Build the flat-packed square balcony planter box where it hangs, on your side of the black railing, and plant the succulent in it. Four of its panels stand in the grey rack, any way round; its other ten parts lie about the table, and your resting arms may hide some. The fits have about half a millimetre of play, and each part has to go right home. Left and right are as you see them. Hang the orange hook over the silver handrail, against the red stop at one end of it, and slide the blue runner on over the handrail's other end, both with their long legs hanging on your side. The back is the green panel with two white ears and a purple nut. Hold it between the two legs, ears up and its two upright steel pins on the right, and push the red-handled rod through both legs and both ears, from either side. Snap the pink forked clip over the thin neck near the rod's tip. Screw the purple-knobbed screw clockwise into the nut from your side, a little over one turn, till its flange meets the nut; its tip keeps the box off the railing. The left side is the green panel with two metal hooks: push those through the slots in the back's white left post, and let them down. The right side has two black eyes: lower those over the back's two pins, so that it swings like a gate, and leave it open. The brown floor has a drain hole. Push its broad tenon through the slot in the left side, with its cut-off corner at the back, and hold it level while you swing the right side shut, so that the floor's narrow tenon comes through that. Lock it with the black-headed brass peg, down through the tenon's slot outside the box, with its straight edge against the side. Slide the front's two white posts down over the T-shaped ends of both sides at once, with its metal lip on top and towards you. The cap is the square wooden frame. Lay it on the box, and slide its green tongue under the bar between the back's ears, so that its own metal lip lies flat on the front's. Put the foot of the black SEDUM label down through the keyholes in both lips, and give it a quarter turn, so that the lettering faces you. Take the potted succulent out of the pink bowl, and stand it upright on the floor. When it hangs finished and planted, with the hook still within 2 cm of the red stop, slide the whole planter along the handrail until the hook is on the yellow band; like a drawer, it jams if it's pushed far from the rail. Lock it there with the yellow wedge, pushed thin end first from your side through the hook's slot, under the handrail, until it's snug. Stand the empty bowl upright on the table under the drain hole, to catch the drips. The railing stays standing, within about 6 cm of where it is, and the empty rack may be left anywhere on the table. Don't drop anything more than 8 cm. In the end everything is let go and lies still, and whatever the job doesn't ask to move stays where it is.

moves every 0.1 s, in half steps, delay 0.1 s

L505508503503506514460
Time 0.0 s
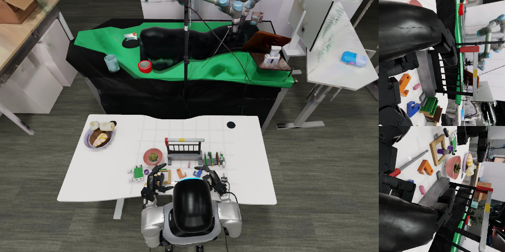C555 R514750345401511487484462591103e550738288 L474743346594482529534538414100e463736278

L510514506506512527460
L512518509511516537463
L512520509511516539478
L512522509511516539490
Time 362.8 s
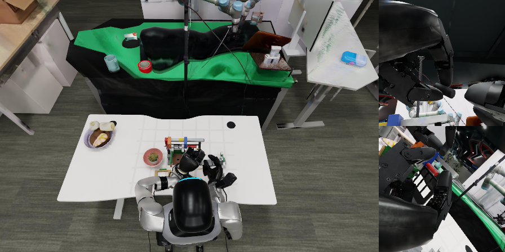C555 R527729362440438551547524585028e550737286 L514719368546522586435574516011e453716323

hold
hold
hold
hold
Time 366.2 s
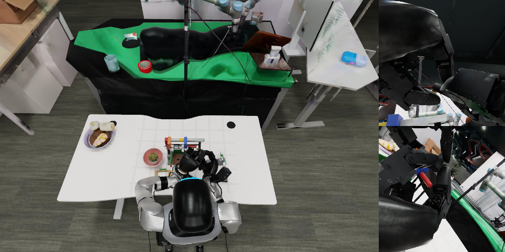C555 R520722367440438551549522584012e546738292 L514719368547523586435574516023e453716323

L500498500500500500505
L500498500500500500505
L493496489500500500505
L487494478
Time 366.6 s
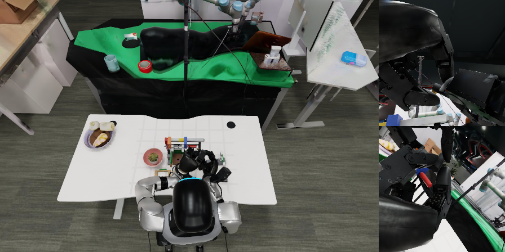C555 R520722367440438551549522584012e546738292 L514719368547523585435574516024e453716323

L489494480
L491496479
L489498480
L487498478
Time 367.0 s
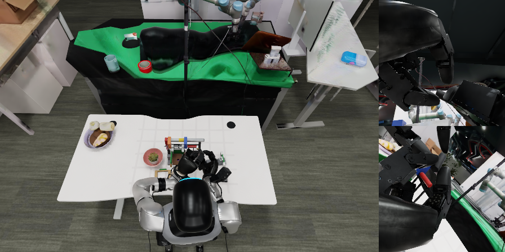C555 R520722367440438551549522584012e546738292 L512717364547522585435574516025e450715322

L490498482
L492498483
L490500484
L490500484
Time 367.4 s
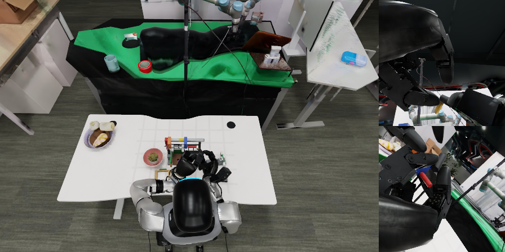C555 R520722367440438551549522584012e546738292 L510716361547522585435574517025e448715321

L492500485
L496502491
L497504495
L498504499
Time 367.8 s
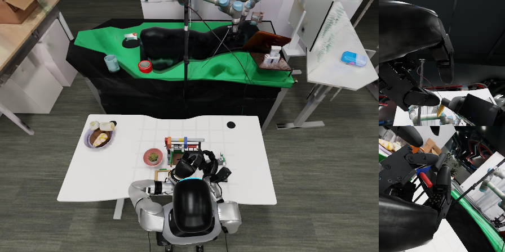C555 R520722367440438551549522584012e546738292 L509716360547522585435575517025e447715320

L498504499
L498504499
L498504499
hold
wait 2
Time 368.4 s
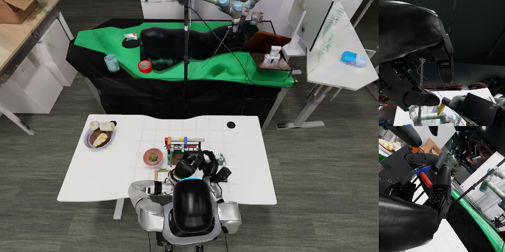C555 R520722367440438551549522584012e547738292 L509716359547522585435574516025e445715319

hold
R501502498497494495492 L472512502490498500500
R503504493495486487492 L443522503482496500500
R502502491494482485492 L427526503475496498500
R502502491494480485492 L431522502472498496500
R500502492492480485492 L433522501472498496500
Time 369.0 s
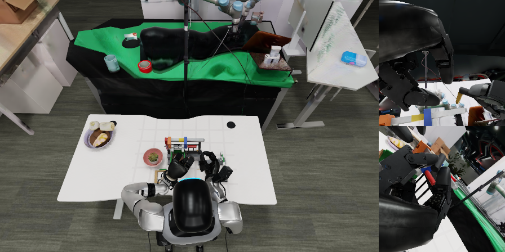C555 R521723366430446547543520588012e552737292 L497721360543534584433574504025e438712314

R501504494492480485492 L433524501472498496500
R497506497493480487492 L433524501472498494500
R497508497492480485492 L431526504472498494500
R496506499494482485492 L429526504472496496500
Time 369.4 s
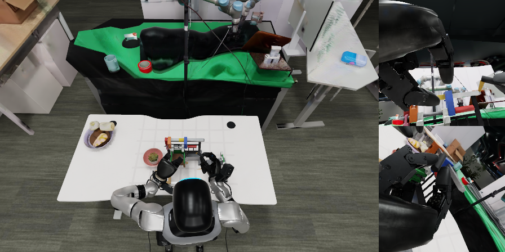C555 R520725364419457540534521592012e559734293 L484726360542547577434574490025e431707308

R494510499494480483492 L426528507472494496500
R490514502494478483492 L423528505472494496500
R495512503495482487492 L440522506479496497500
R491518506492480483492 L466510504487498497500
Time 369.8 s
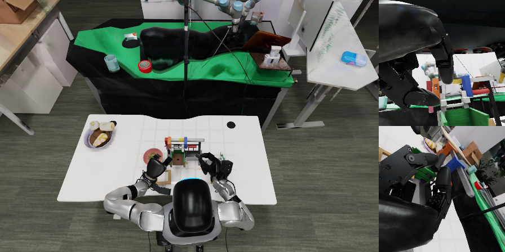C555 R518727364411466531525521595012e563732295 L473731360539558571434572478025e427702304

R485526508489476480492 L487502505495498497500e498504490
R478534511488472476492 L491498506e498506492
R476540512488472476492 L492496508
R475542514488474476492 L496494507
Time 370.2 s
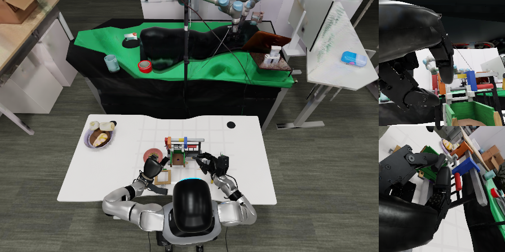C555 R514731365404479517512524596012e565730301 L470732360540560569435572475025e427702303

R476542514489478478492 L495498505
R483534514492484483492 L497498503
R489528513495488487492 L497498503
R489520515497490488492
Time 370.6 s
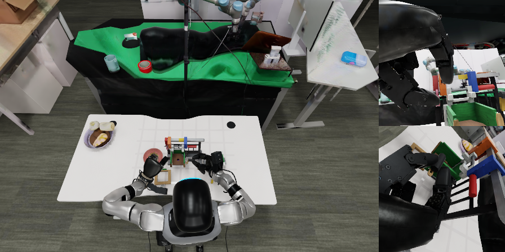C555 R509739367400492503500530595012e564728308 L470732361540560570435572475025e427702303

R491514514498492490492
R495510513500496492492
R497508513501496494492
R495506515501496496492
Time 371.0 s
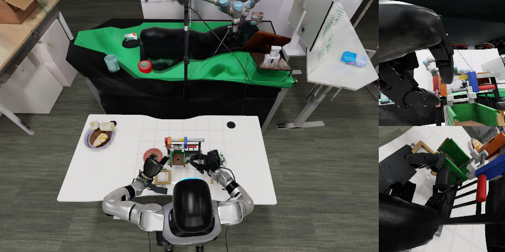C555 R506742368400497498497532595012e563728311 L470731361540560570435572475025e427702303

R495504515501496496492
R497502515501498496492
R501498514
R503494514
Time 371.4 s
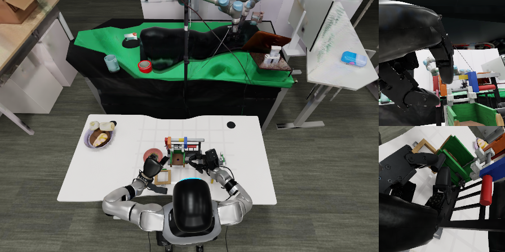C555 R505744368400500494495533594012e562727313 L470731361540560570435572475025e427702303

R505492511
R505492511
R505492511
R505492511
R505492511
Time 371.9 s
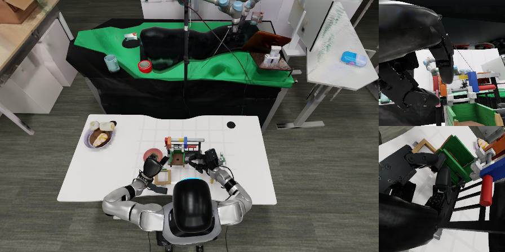C555 R505744369400501494494533594012e561727313 L470731361540560570435572475025e427702303

R504492509
R503494505
R503498503
R500498502
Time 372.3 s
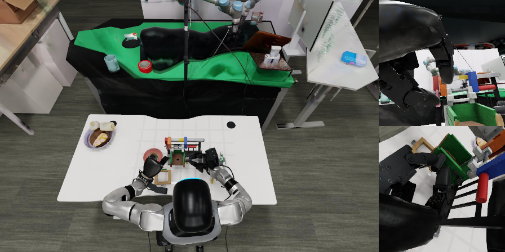C555 R505743370400500495495533594012e561727314 L470731361540560570435572475025e427702303

hold
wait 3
R500500498498502500492
R497502497498504500492
R497506497
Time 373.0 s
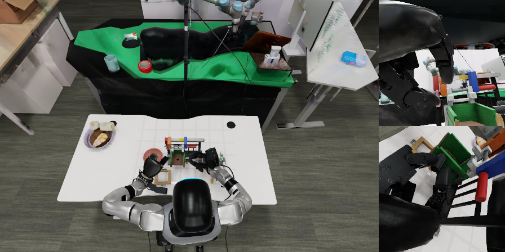C555 R505743370400501496496532595012e561727314 L470731361540560570435572475025e427702303

R499514496
R500518500
R500524500
R500528498
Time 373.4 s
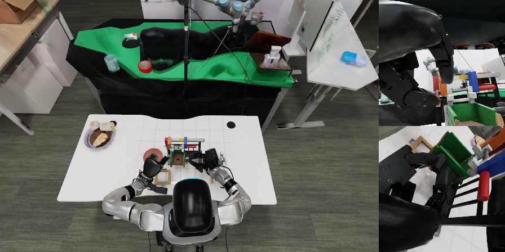C555 R505744370400500497497533594012e560728313 L470731361540560570435572475025e427702303

R501528498
R503532497497502495492
R507534496494504491492
R509536496493504489492
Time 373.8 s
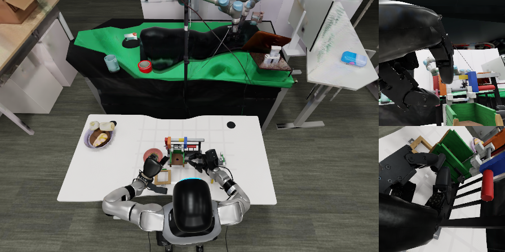C555 R505748370400500498498533594012e559729313 L470731361540560570435572475025e427702303

R504522493495502495492
R503518495
R503516493
R503514493
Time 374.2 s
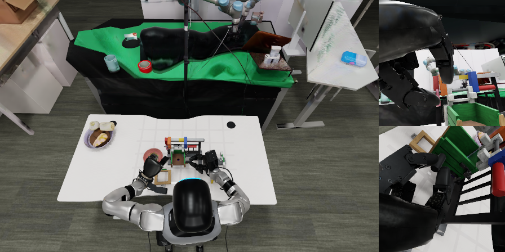C555 R505749370400501498499533594012e559729313 L470731361540560570435572475025e427702303

R501512494
R499506494498498499492
R495498495500498502492
R497500495
R497500497
R497500497
R497502497
R497502497
R499502496
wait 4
R500502498500498498521
R500502498500498498521
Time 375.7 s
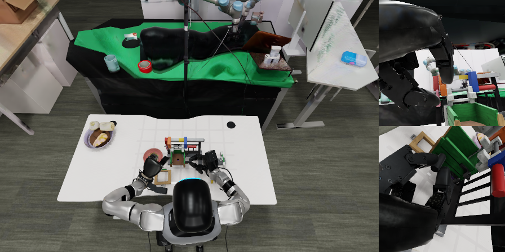C555 R505748370400500498498533594012e559729312 L470731361540560570435572475025e427702303

R500502500500498498517
R500500502500500500511
R500500502500500500509
R500500502500502500508
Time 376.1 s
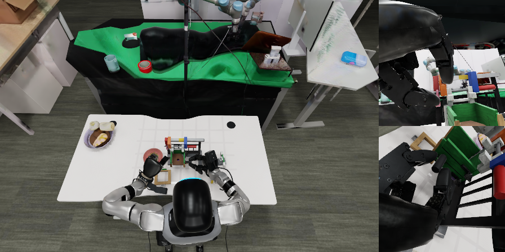C555 R505749369400500497497533594020e559729312 L470731361540560570435572475025e427702303

R500500502500502500507
R500498502500500500506
R500498502500500500505
R513498501500500500505
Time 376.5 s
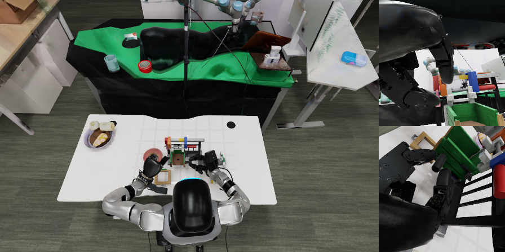C555 R505749370400501497498533594022e560729312 L470731361540560570435572475025e427702303

R525500502500502502505
R523498501500502502505
R521498501500502502505
R521498501500502502505
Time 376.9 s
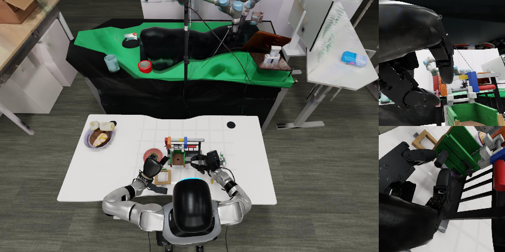C555 R508749370400501497498533594022e561728312 L470731361540560570435572475025e427702303

R521496501500500502505
R518496500500500502505
R518498500500502502505
R518498500499502504505
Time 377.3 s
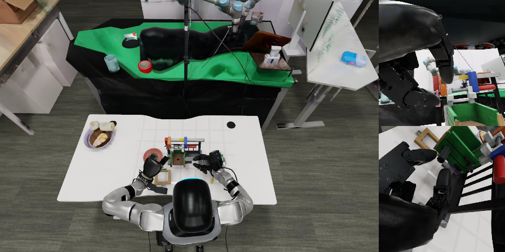C555 R511749370400502497498532595022e562728311 L470731361540560570435572475025e427702303

R519496502499502504505
R513496503499502502505
R509498502499502502505
R504500501499502502505
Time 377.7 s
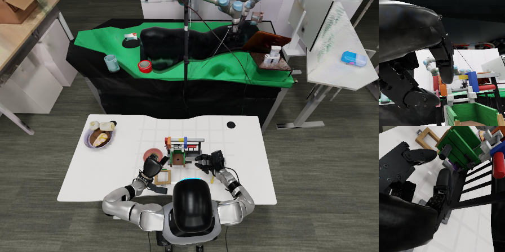C555 R513749370400501497498532595022e564727311 L470731361540560570435572475025e427702303

R504500501499502502505
R504500501500502502505
R504498501500502502505
R504498501500502502505
R502500500498500500505
R502500500500500500505
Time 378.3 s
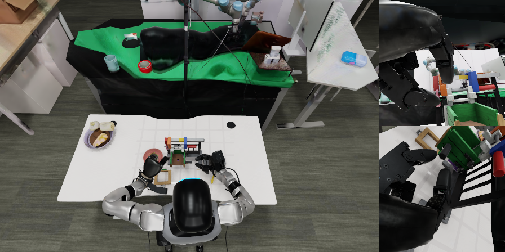C555 R514749370400501498498532595022e564727310 L470731361540560570435572475025e427702303

R500500500500500500505
R500500500500500500505
R500500500500500500505
R507502503503496485514
R514506507505494470514
R518510508509490459512
